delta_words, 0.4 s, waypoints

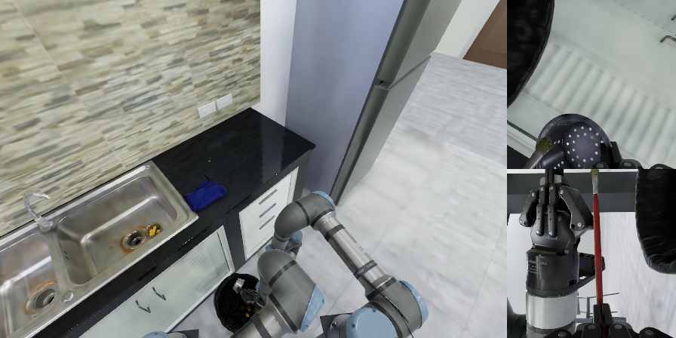R 81 1300 322, -46 0 -89, 1 100 -1, 5. L -110 1246 310, -87 7 49, -32 -84 -44, 6. Camera 872, -2 73 68, 100 3 0

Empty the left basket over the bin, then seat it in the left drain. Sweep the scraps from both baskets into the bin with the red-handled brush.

R right 27 up 13 away 3 tipaway 0 close 4 L left 6 up 8 away 3 tipnear 7 tipright 12 close 6
